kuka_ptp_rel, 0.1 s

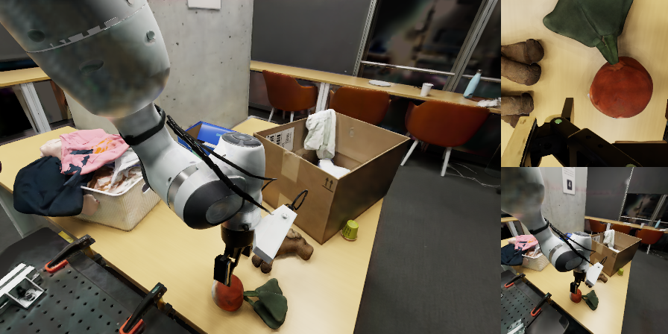R joints -33 33 8 -124 -13 157 -110, 505 -220 109, 0 0 -100, -100 -9 0, 89. Camera 186 -432 635, 73 44 -53, 54 -84 5

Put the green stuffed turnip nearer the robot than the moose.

PTP_REL {A1 -0.59, A2 -3.01, A3 0.86, A4 -0.32, A5 1.31, A6 -2.62, A7 -0.90}
GRIP(88.4)
